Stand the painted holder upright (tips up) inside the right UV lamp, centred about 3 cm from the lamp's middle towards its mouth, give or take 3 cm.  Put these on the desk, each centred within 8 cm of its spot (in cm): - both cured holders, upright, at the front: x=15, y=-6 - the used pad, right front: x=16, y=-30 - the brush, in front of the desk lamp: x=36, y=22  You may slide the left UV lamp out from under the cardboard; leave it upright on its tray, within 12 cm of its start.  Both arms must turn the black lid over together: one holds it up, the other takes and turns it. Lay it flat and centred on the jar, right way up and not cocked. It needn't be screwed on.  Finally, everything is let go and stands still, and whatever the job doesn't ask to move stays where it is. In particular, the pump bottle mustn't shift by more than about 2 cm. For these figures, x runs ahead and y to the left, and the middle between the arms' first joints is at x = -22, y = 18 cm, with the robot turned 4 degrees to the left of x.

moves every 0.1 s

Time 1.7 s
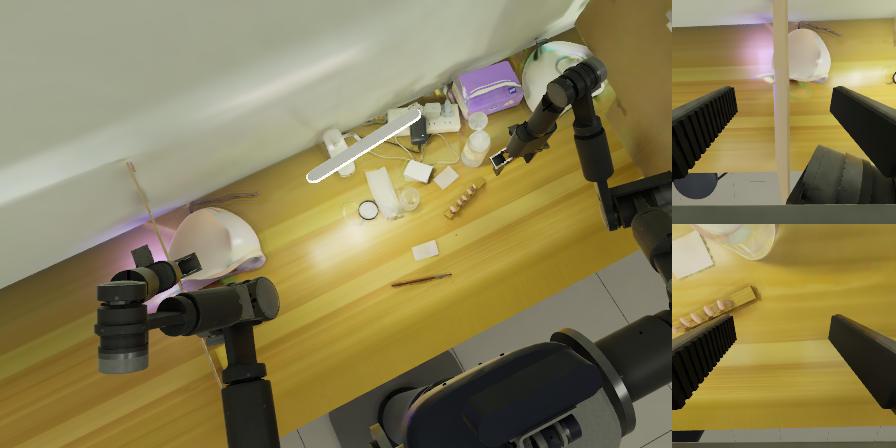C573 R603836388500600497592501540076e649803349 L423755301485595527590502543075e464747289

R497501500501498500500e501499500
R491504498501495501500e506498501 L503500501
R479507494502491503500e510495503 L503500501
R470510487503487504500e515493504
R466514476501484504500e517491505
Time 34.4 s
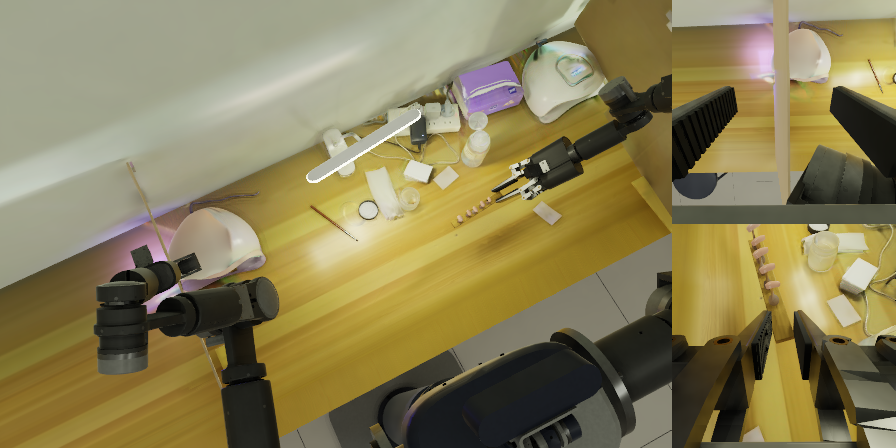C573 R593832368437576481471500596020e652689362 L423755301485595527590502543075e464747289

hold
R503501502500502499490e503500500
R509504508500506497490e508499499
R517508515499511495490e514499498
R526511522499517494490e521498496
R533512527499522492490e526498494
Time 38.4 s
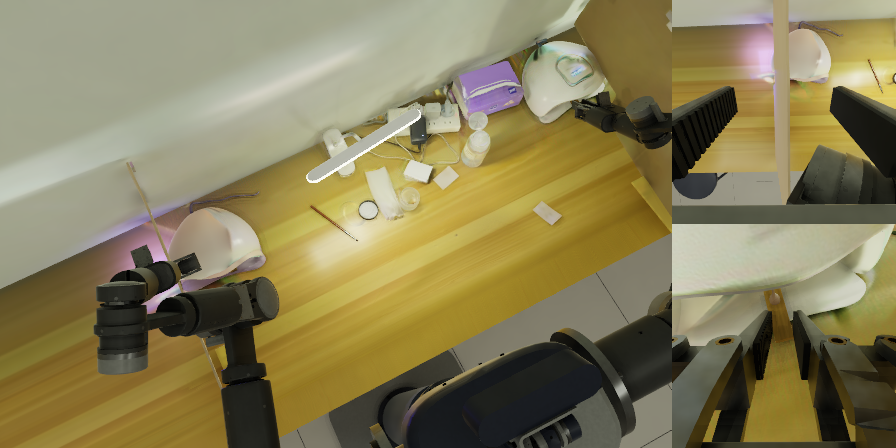C573 R658852441489575565598500517019e691713360 L423755301485595527590502543075e464747289

R500502501
R500500500500500500507
R500499499
R506481487500500500514
R511462475500500500515
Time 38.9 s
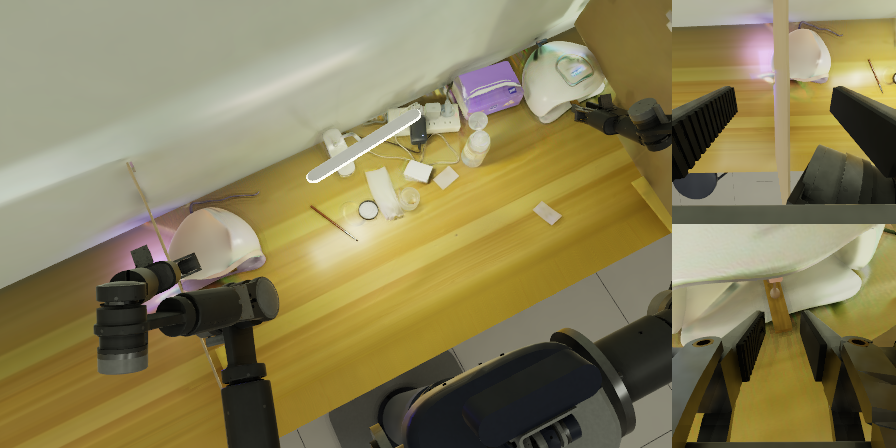C573 R659848437489576564598499518036e692709358 L423755301485595527590502543075e464747289

R512453473500500501538
R513451475501500501529
R508469487501501500519
R501488499
R499498501
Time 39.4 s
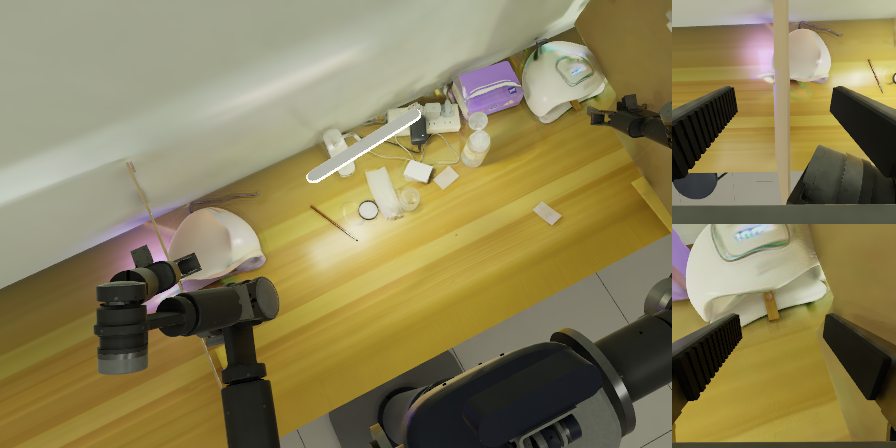C573 R664834429490576564599499517069e697695348 L423755301485595527590502543075e464747289

hold
hold
L498498501e500497500
L494492505500502499500e500488501
L490484510500505499500e500477501
L487475515501508499500e501465501
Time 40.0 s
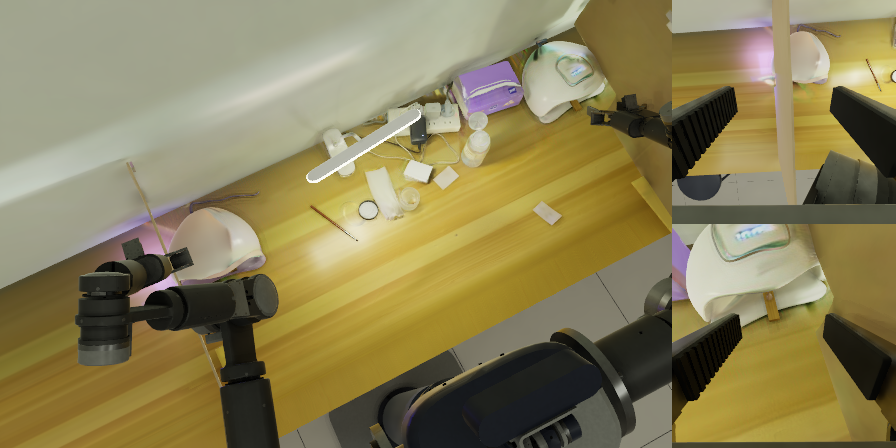C573 R664834429490576564599499517069e697695348 L419751304488596527592501538075e464740289

L485468521502511498500e502455499
L487462528504514499500e503448496
L491455536505517501500e504443492
L498448542506521502500e506438488
L508441548509524503500e508435483
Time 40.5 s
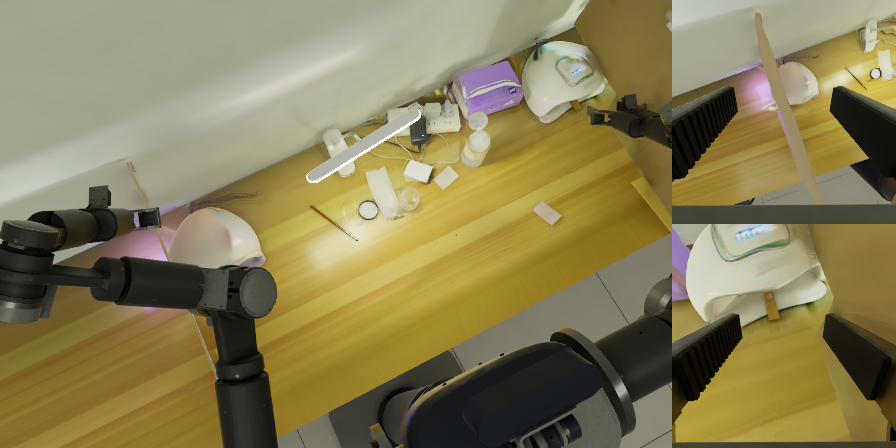C573 R664834429490576564599499517069e697695348 L413730323496593537600501508075e466713285

L521433553511526505500e510436478
L535427553513527508500e512439474
L550420551515529509500e513442470
L562418544516528510500e513448468
L571417535516526511500e513454468
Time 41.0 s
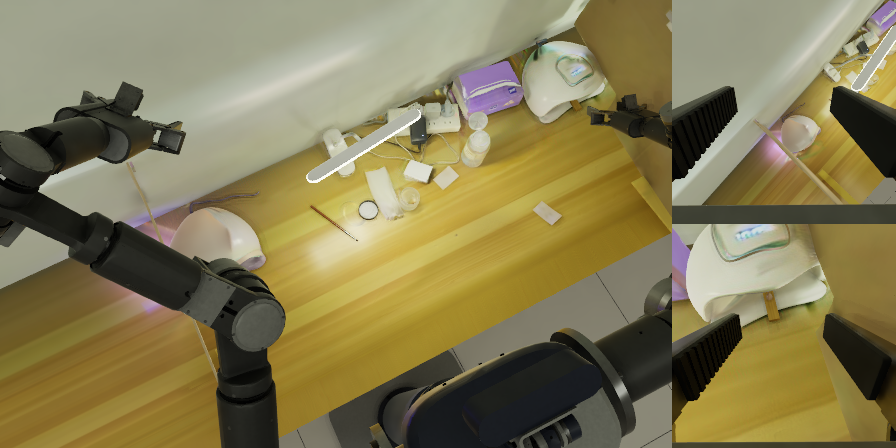C573 R664834429490576564599499517069e697695348 L435691350506581558590521462075e473684272

L578420525516525510500e512460468
L576428514515522509500e511467471
L567442505512518508500e510475475
L552457500509513506500e507482481
L532474498505508503500e504490489
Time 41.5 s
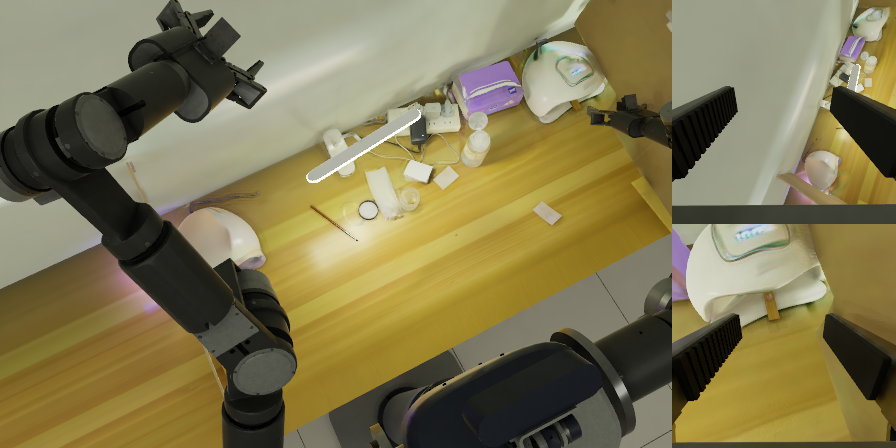C573 R664834429490576564599499517069e697695348 L468661357517568571569543442075e478670260

L512491498502503501500e502496496
L502498499
hold
hold
hold
L503501503500501501500e499501501
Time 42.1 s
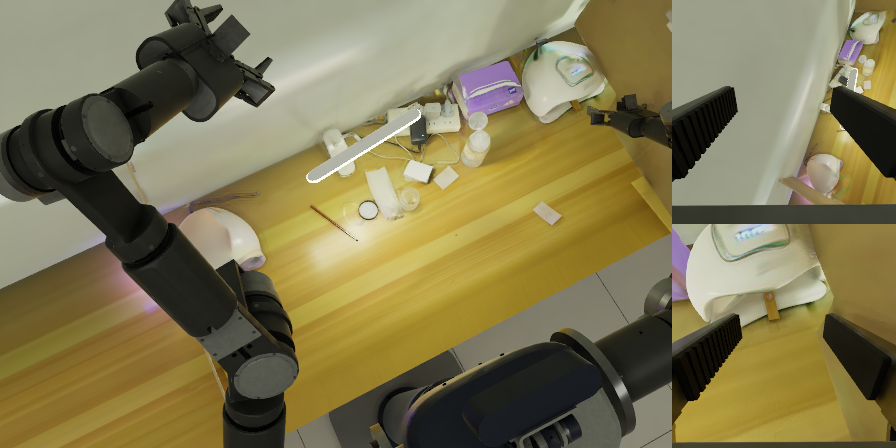C573 R664834429490576564599499517069e697695348 L470659357517567572568544442075e478670260

L509506513501505502500e497505505
L519514526502510503500e494510511
L531524537503515503500e492517517
L543533545504520503500e490523522
L553541549505523501500e486528525
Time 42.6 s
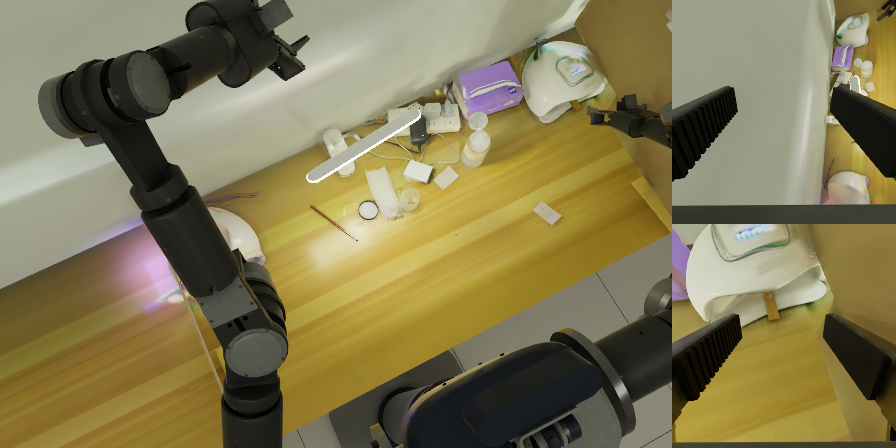C573 R664834429490576564599499517069e697695348 L486668375532563570548553430075e474678267

L567547548507526499500e485535528
L579553544508529496500e484542530
L583558537508528493500e481545527
L592552523509528486500e484551527
L590547513509525481500e487558525
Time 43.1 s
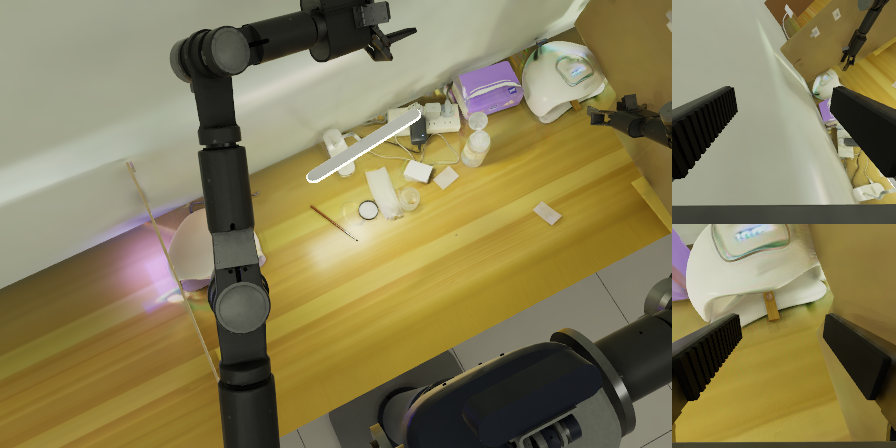C573 R664834429490576564599499517069e697695348 L532690394574540554518565426075e466702281

L587540501509522477500e488565522
L576534493507518473500e491574520
L576515483506516464500e495582516
L554514485500508465500e495580508
L534516488495503466500e497579501
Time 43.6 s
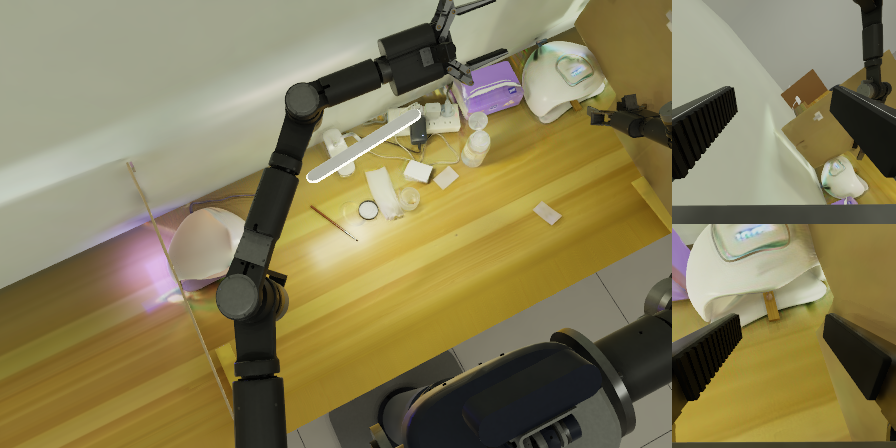C573 R664834429490576564599499517069e697695348 L567700392592487537537561430075e462738288

L520518491491500467500e501579494
L510525493487498470500e504577488
L503534496482496473500e506576481
L502543494479496477500e508573476
L503549489477498481500e511568471
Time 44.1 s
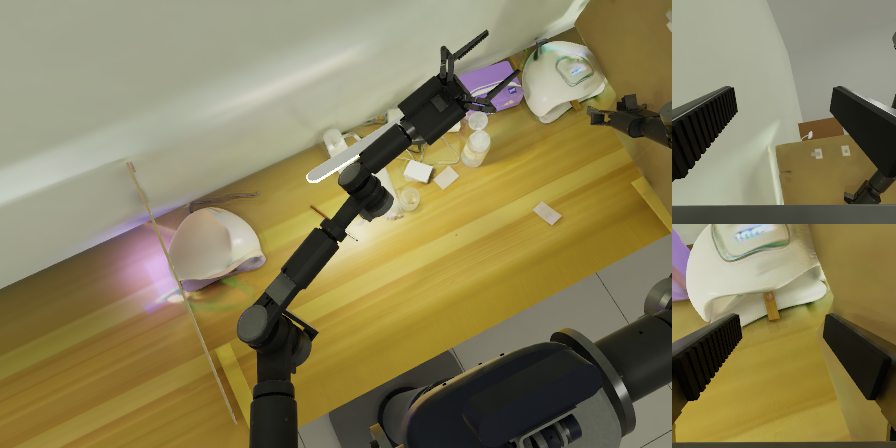C573 R664834429490576564599499517069e697695348 L571716390573457552563516424075e464776280

L507553482477500485500e513563467
L510551475478502488500e514556465
L514547468479505490500e514549464
L517539461483507492500e515542464
L517532459486508494500e513535466
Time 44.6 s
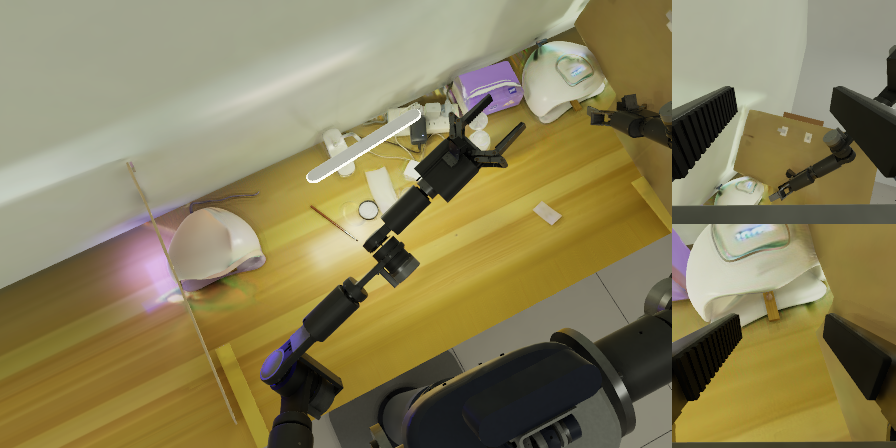C573 R664834429490576564599499517069e697695348 L578740375570464562557476422075e472802263

L516525460489508496500e513529469
L513515461491508495500e514525471
L509509467492507495500e511519476
L507506476496505497500e507513483
L503502486498502498500e504507490
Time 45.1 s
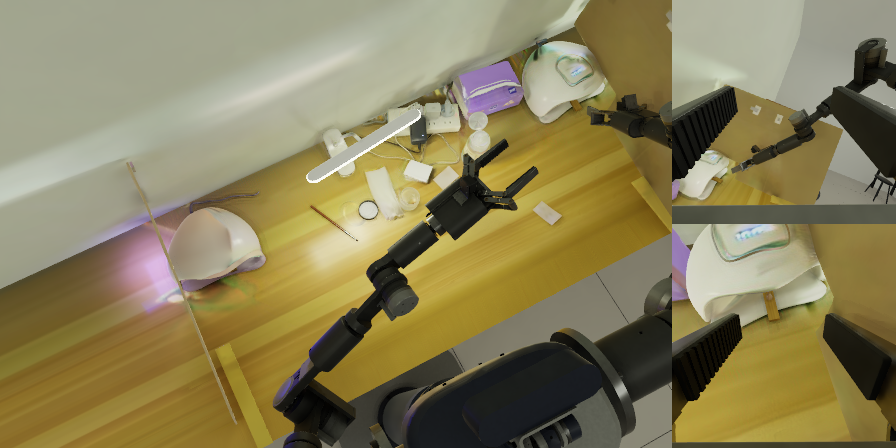C573 R664834429490576564599499517069e697695348 L585747358575468558546463419075e477812251

L500501495e501503496
hold
hold
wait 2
L493511507500498503500e497502498
L471542524499492510500e495510486
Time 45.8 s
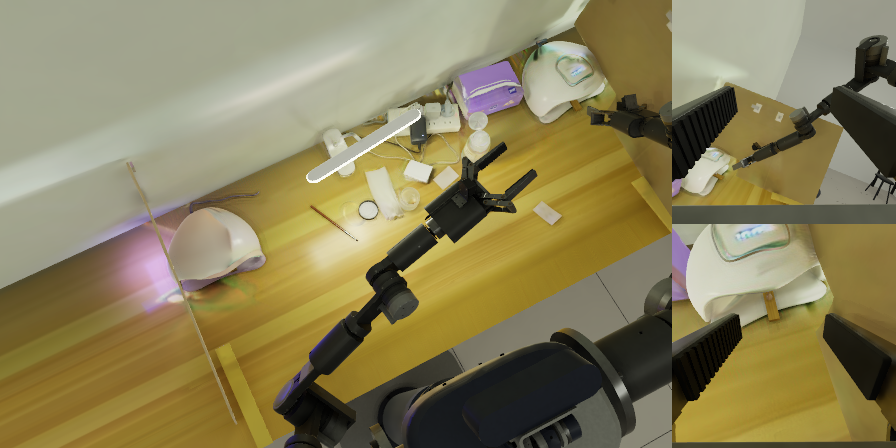C573 R664834429490576564599499517069e697695348 L582751359575471560550465421075e477814248

L443583539496485519500e494520470
L417622542492481527500e494526457
L399651530489481532500e494527448
L437593512492489518500e497516467
L435599496489491518500e498514465
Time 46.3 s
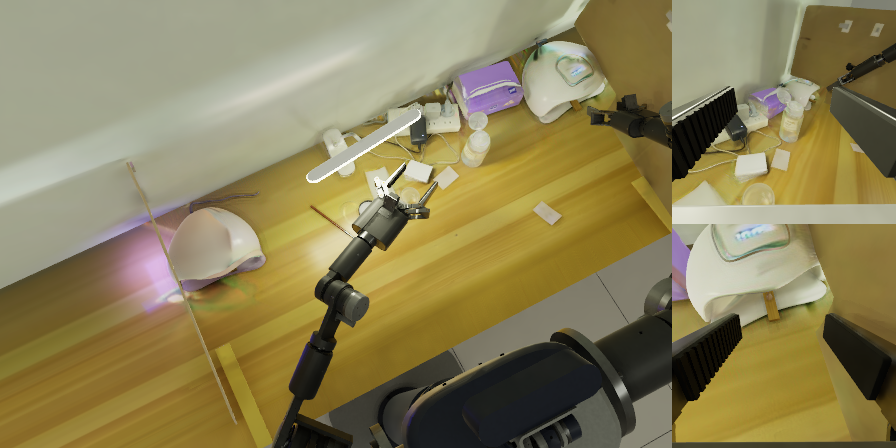C573 R664834429490576564599499517069e697695348 L543809372560512579580486442075e474825229

L414632482485492527500e498515456
L443587484488495515500e498510471
L457563480491496511500e499506477
L461557480492498512500e499505480
L479532488495499505500e499503489
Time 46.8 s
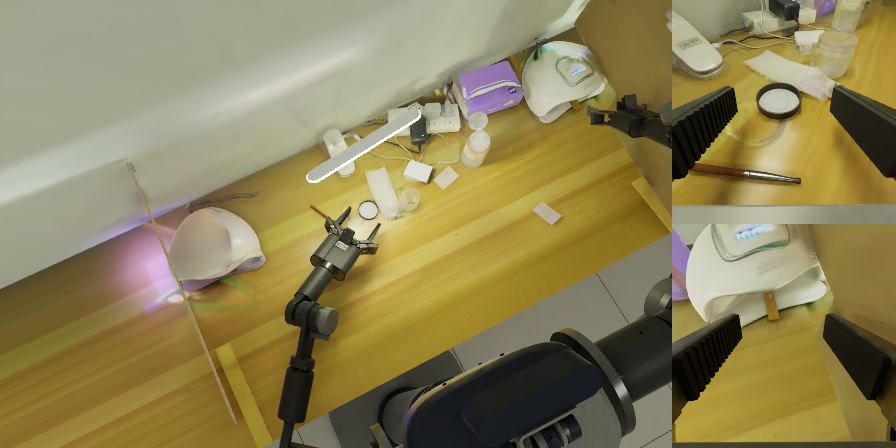C573 R664834429490576564599499517069e697695348 L516851362546543578586499449075e474829216

L496506498
hold
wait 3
L505504508e503498507
L514510524e508495521
L517511526e508493524
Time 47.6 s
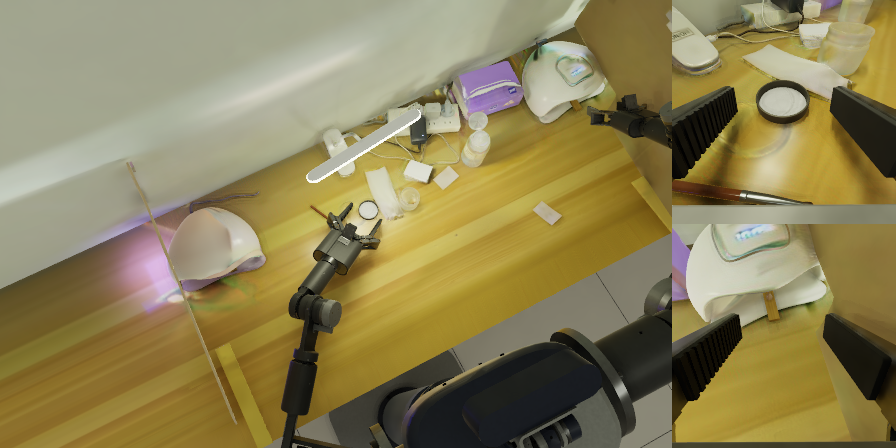C573 R664834429490576564599499517069e697695348 L519854367546543578586499450075e476828219

L510503514e504496514
L503500503
hold
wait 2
L500501500500500499491
L499502500500500499491
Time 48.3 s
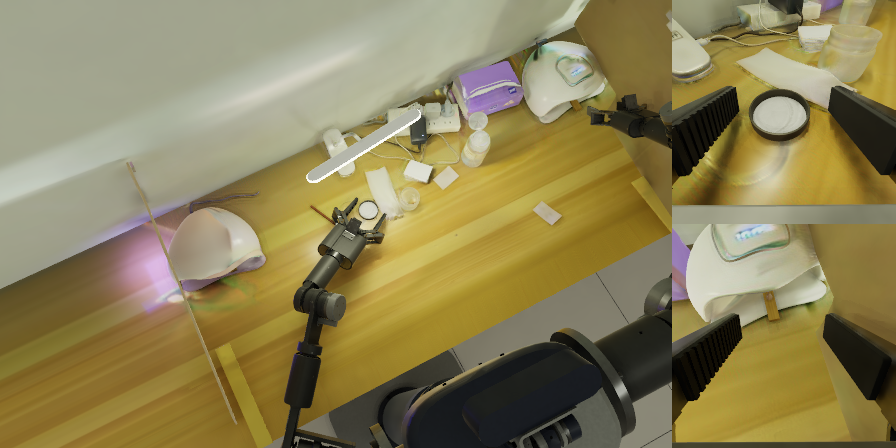C573 R664834429490576564599499517069e697695348 L521854370546543578586499449069e476827222

L499502500500500500493e482499502
L500502500e478499503
L499504499
L499503500
L500503500
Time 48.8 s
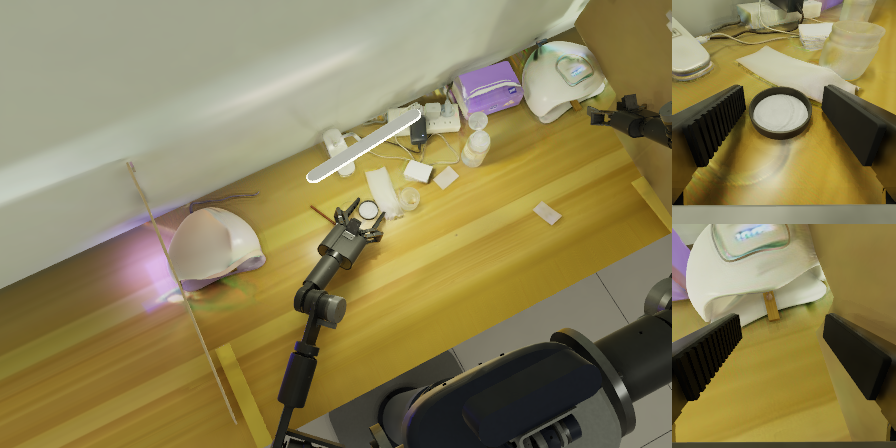C573 R664834429490576564599499517069e697695348 L520855370546543578586499449065e470827223

L500503500e485498502
L500503500e482498503
L498503499
L499502500
L500502500
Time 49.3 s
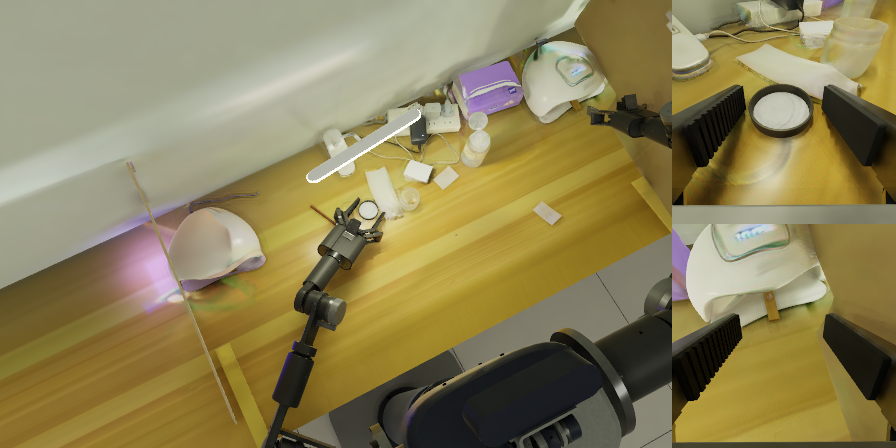C573 R664834429490576564599499517069e697695348 L520856370546543578586500449065e466826223

L500503500e490498502
L500503500e487498503
L499504500
L500500500
L500500500
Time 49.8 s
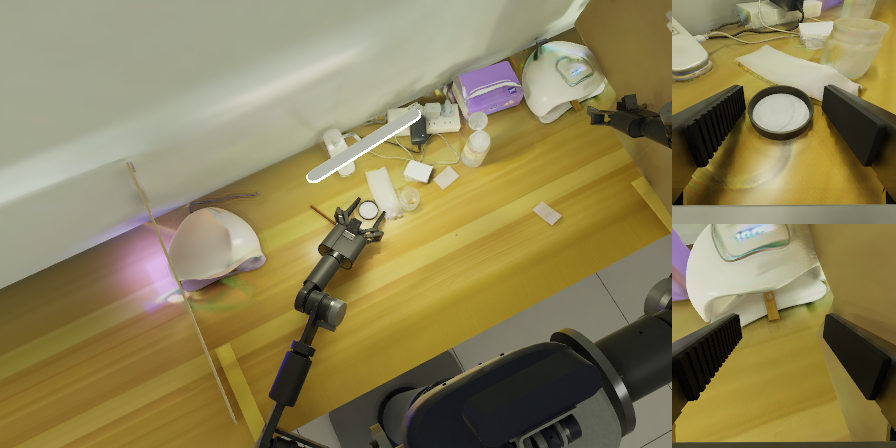C573 R664834429490576564599499517069e697695348 L521856370546542578586500449065e463826224

hold
hold
L500499500500500500479
L500498500500500500479
L500499500500500500486
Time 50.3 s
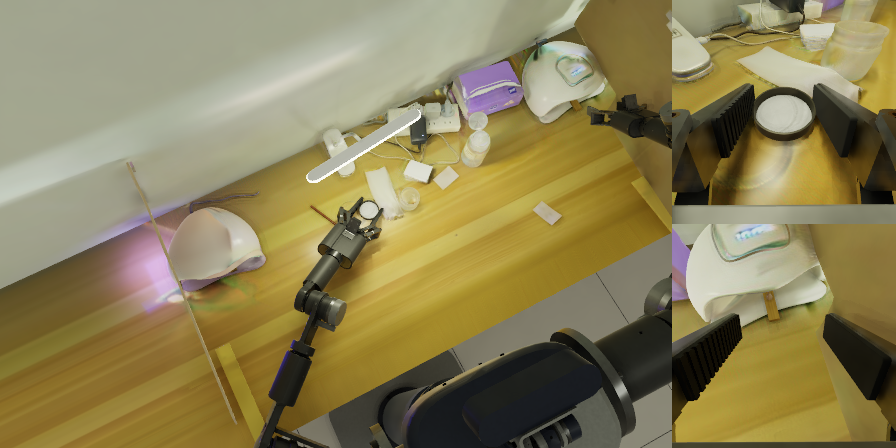C573 R664834429490576564599499517069e697695348 L520855371546542578586500449050e463826224

L500499500500500500495
L501499500500500499495e491498502
L500500500500500499495e489498502
L499479499500500501505
L500455500
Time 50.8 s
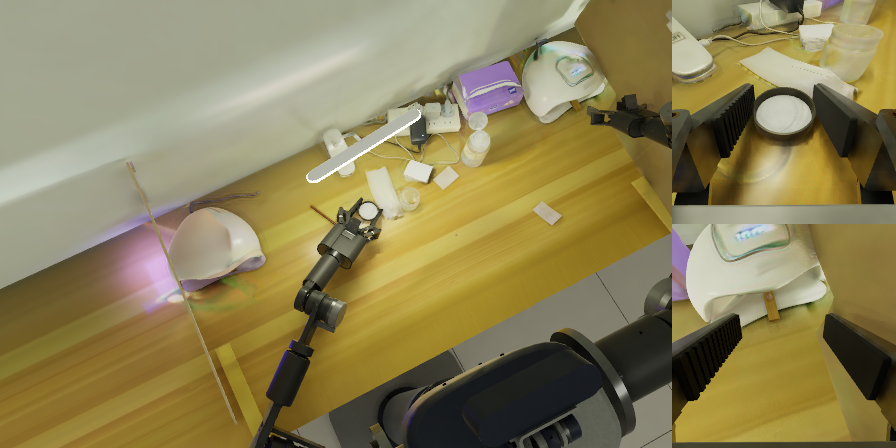C573 R664834429490576564599499517069e697695348 L520851370546544577586500449050e461825225

L502466501
L501489501e493498503
Le493498502
hold
hold
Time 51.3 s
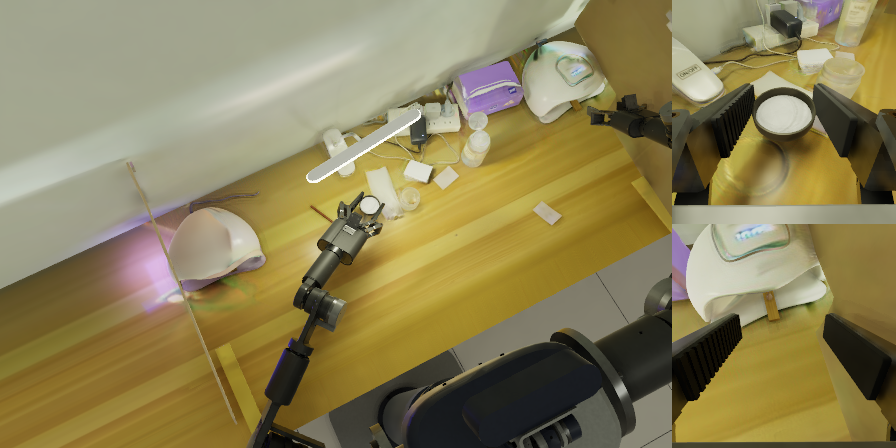C573 R664834429490576564599499517069e697695348 L520845370546543578586500450050e460825226

hold
Le497499500
L500499500500499498500e499500499
L500497499500497497500e502502495
L500497498500496496500e504503492
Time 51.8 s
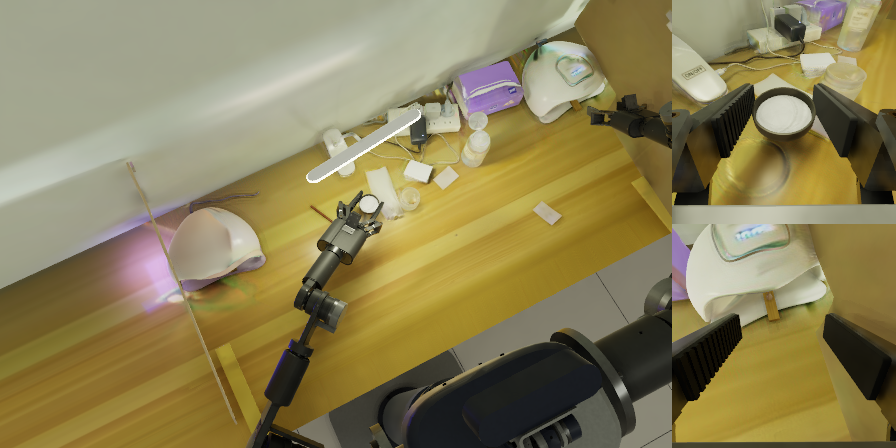C573 R664834429490576564599499517069e697695348 L520844370544541580588498452050e461825225

L501495497500495494500e506504490
L501494495500493493500e508505487
L502492494500493492500e509505485
L503490493500493490500e511505484
L502487492501492489500e512506482
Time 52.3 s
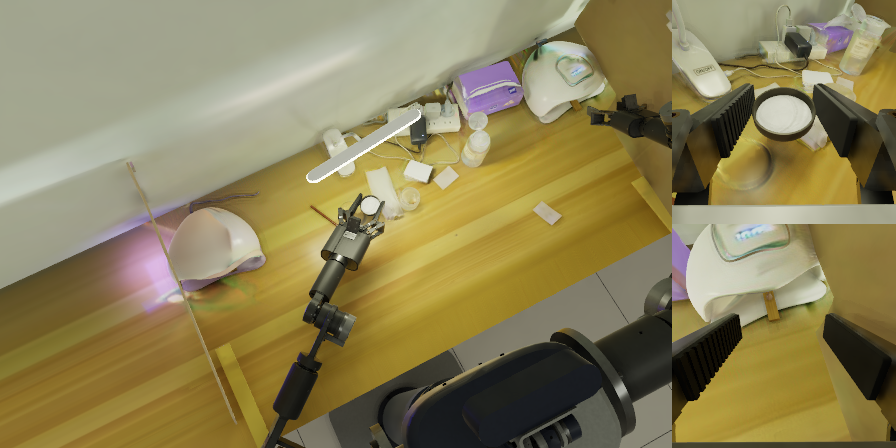C573 R664834429490576564599499517069e697695348 L520839368539534585592485464050e465828218

L504486490501492488500e512505480
L505483488501492487500e514505479
L505481487502492486500e514504478
L506478485502493485500e515504476
L507478483502494485500e516503476
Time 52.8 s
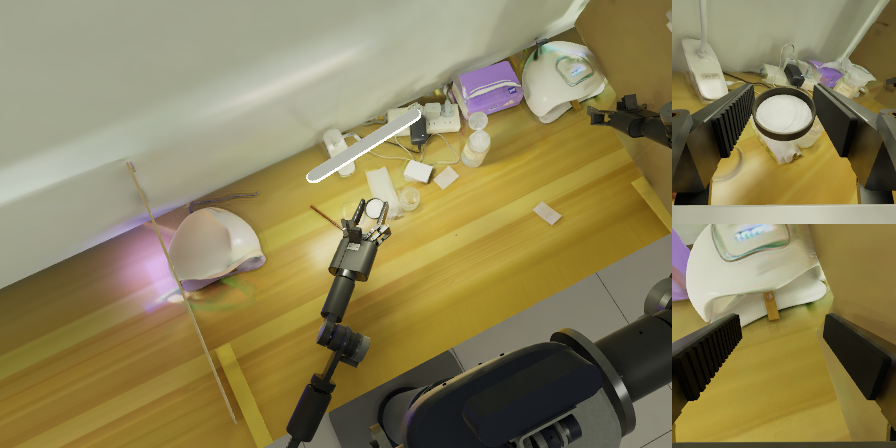C573 R664834429490576564599499517069e697695348 L521828362532522592590463478050e472830207

L506474483503494484500e516502475
L507475481503495484500e515501475
L508473480503495484500e516500475
L508474479503496484500e516499476
L509474479503498484500e515499476
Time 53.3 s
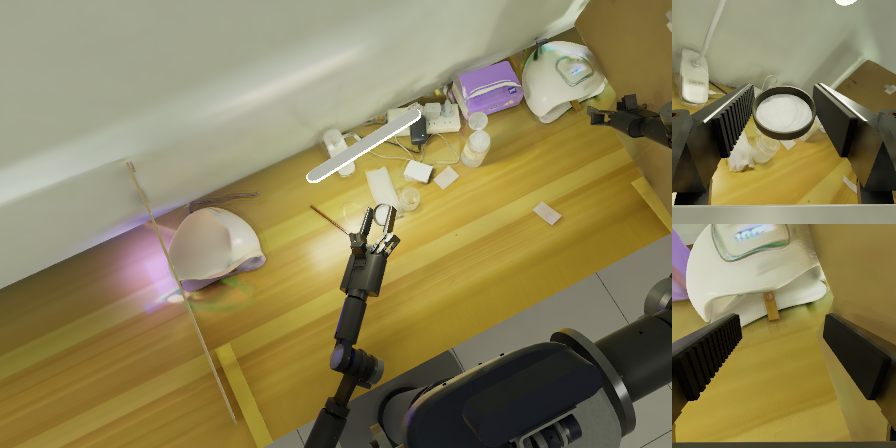C573 R664834429490576564599499517069e697695348 L524813353527506596577439482050e481830195

L509474478503499486500e514498477
L509474479503499486500e514497478
L509476479502500487500e513497479
L509478480502500488500e513496480
L508479481502500488500e511496482
